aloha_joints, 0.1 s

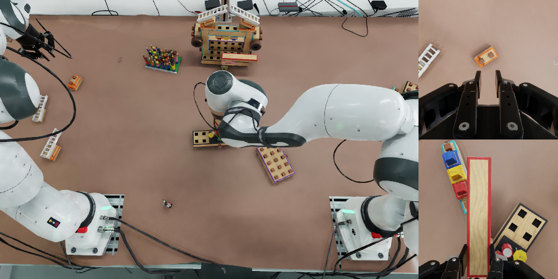R joints 68 27 -9 -106 -8 135 118, 358 16 120, 15 -7 -99, -80 -60 -8, 31. L joints -28 19 50 -114 -21 129 -8, 583 708 210, 8 1 -100, 64 -77 5, 23. Camera -49 58 1044, 33 1 -95, 1 -100 -1
[-0.493, 0.334, 0.873, -1.996, -0.362, 2.254, -0.143, 0.26, 1.179, 0.478, -0.165, -1.857, -0.142, 2.356, 2.060, 0.35]

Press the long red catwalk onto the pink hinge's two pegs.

[-0.493, 0.334, 0.873, -1.996, -0.362, 2.254, -0.143, 0.26, 1.180, 0.480, -0.166, -1.851, -0.142, 2.349, 2.064, 0.00]
